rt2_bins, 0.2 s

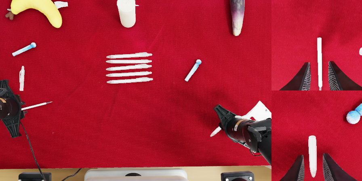R 183 -286 47, -1 0 -100, -76 -65 1, 21. L 246 348 51, -1 -1 -100, 97 23 -1, 20. Camera 257 -10 853, 5 0 -100, -2 -100 -1

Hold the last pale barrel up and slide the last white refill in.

0 128 128 128 128 128 128 199 128 128 128 128 128 128 201
